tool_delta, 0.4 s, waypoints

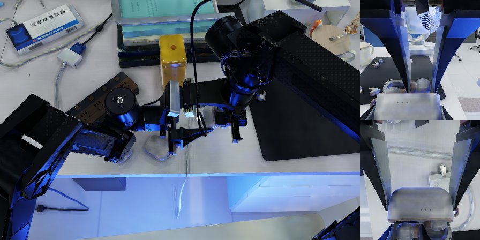R 103 567 283, -12 99 0, -2 0 100, 23. L 75 591 295, 100 -5 2, 2 -1 -100, 59. Camera 688, 2 90 44, 100 -3 0

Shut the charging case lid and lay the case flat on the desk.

R500500500500499499515 L500501501501500500460
